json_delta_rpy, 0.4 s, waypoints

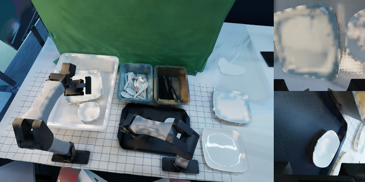R 142 -177 102, 39 -59 -71, 40 -58 71, 27. L 331 352 172, 35 6 -93, -92 -14 -36, 35. Camera -112 -47 966, 51 2 -86, 7 -100 3

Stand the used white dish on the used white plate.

{"right": {"position": {"x": 10.3, "y": -25.0, "z": -41.9}, "rotation": {"roll": -0.3, "pitch": 0.1, "yaw": 2.7}, "grip": 0.38}, "left": {"position": {"x": -5.7, "y": 5.3, "z": -33.5}, "rotation": {"roll": -10.2, "pitch": 0.4, "yaw": -3.1}, "grip": 0.64}}
